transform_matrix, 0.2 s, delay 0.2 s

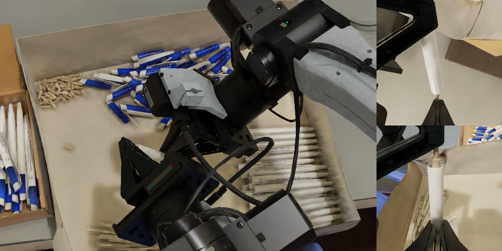R 304 -44 145, -29 79 -53, 95 17 -27, 8. L 303 -1 203, 88 33 -35, -44 82 -36, 1. Camera 122 -28 856, 29 -6 -96, -20 -98 0
right matrix: 0.123 0.948 -0.294 0.304 0.582 0.171 0.795 -0.044 0.804 -0.269 -0.531 0.145; gripper: 0.008
left matrix: -0.166 -0.444 0.880 0.303 -0.471 0.820 0.325 -0.001 -0.866 -0.361 -0.345 0.203; gripper: 0.001

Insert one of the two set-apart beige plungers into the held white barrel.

right matrix: 0.123 0.948 -0.294 0.304 0.582 0.171 0.795 -0.044 0.803 -0.269 -0.531 0.144; gripper: 0.000
left matrix: -0.171 -0.444 0.880 0.302 -0.469 0.822 0.323 -0.001 -0.867 -0.357 -0.349 0.201; gripper: 0.000
